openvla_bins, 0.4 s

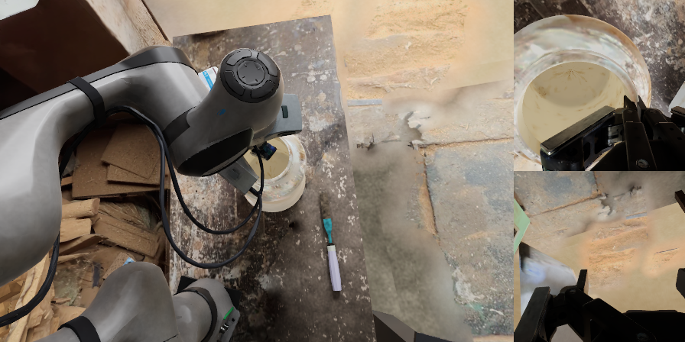R 536 53 380, 23 -23 95, -96 -20 18, 88. L -23 -59 685, -5 15 99, -78 -62 5, 5. Camera 855, -13 -24 -96

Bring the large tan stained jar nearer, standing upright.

128 128 128 128 128 128 255 128 128 128 128 128 127 115
